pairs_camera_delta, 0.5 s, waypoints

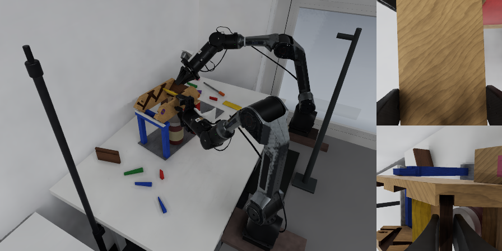R -35 -174 1080, -68 73 5, 39 30 87, 10. L -32 -77 1000, -49 -54 68, 0 78 62, 67. Camera 775, 0 -78 -63

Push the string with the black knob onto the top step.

R: position x=+0 y=+0 z=+0 grip=-10 | L: position x=-5 y=-3 z=+3 rotation rx=+0.4 ry=-0.4 rz=+0.4 grip=-41
